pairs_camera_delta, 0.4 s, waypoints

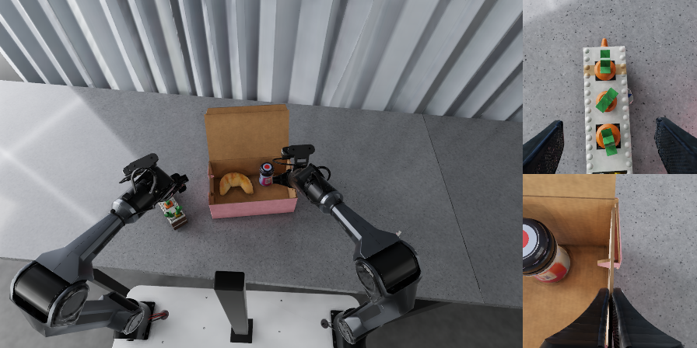R 96 9 896, -9 -3 100, 99 -7 9, 3. L -283 55 824, -29 17 94, 82 -46 33, 69. Camera 834, 3 -56 -83

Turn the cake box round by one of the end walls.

R: position x=+1 y=-28 z=+19 rotation rx=+1.1 ry=-9.2 rz=-14.6 grip=-3 | L: position x=+1 y=+0 z=+0 rotation rx=-0.1 ry=+0.0 rz=-0.3 grip=+1
